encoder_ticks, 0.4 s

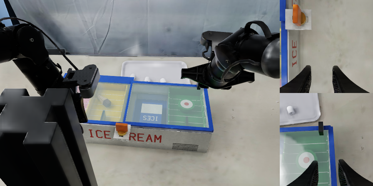R joints 21 83 -55 -22 37 40, 349 -216 181, 58 -4 -81, -8 -100 0, 25. L joints -30 86 -61 -21 65 75, 216 101 162, -3 -33 -94, -100 9 0, 27. Camera -157 -48 592, 75 2 -66, 3 -100 0
2291,2991,1427,1795,2467,2508,25,1711,3024,1350,1810,2792,2905,27

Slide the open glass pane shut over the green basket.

2291,2991,1427,1795,2467,2508,24,1714,3015,1352,1809,2796,2907,28
